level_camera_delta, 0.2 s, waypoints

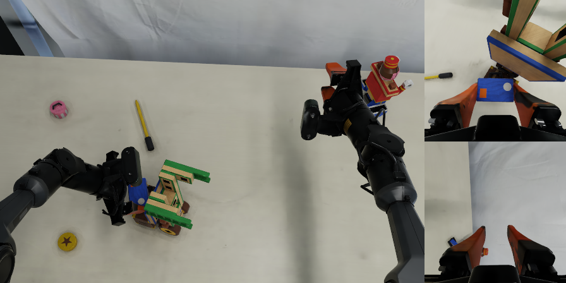R 235 691 494, -16 35 92, 1 -93 36, 47. L -168 897 330, 53 84 9, 18 -1 -98, 68. Camera 989, 0 89 46, 100 0 0

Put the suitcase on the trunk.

R500500500500500500499 L500501498499499499459
